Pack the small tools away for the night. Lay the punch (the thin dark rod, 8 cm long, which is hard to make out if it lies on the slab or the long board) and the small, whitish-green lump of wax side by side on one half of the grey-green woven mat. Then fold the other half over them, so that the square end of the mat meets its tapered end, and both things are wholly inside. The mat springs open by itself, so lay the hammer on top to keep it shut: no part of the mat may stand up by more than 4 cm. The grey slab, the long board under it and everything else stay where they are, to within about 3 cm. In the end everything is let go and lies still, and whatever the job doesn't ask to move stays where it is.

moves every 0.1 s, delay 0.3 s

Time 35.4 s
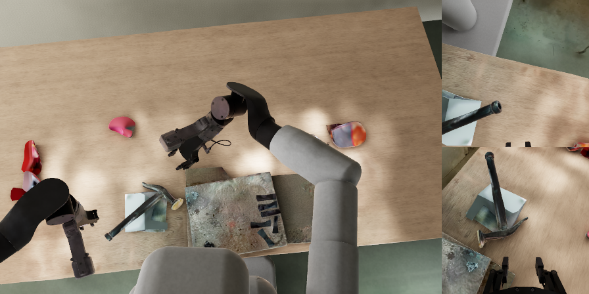C568 R467780346439574470448492585039e559704312 L407781301491600497407491464021e364691245

hold
hold
hold
hold
hold
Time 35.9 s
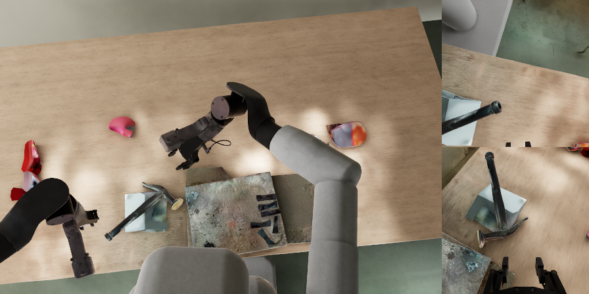C568 R467780346439574470448492585039e559704312 L407781301491600497407491464021e364691245

hold
hold
hold
hold
hold
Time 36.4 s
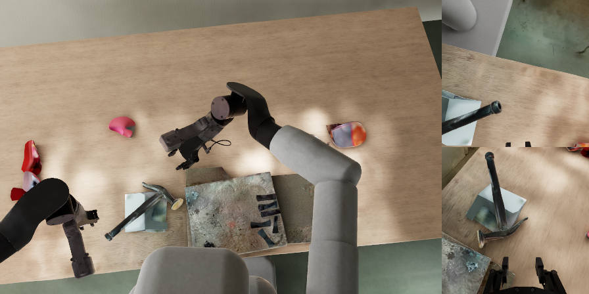C568 R467780346439574470448492585039e559704312 L407781301491600497407491464021e364691245

done
